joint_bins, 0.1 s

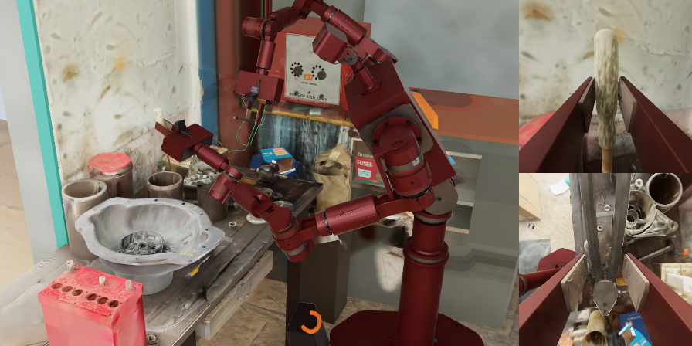R joints 67 70 -13 -88 119 67 3, 400 -140 306, 19 36 -91, 88 -48 0, 34. L joints -11 93 -10 -54 68 31 -132, 667 -27 325, 80 -53 28, -55 -83 2, 21. Camera 295 1782 1090, 4 -89 -45, -100 -4 0

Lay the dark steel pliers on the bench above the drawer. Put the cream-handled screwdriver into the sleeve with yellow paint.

127 130 127 127 127 126 131 0 128 127 129 129 129 127 127 0
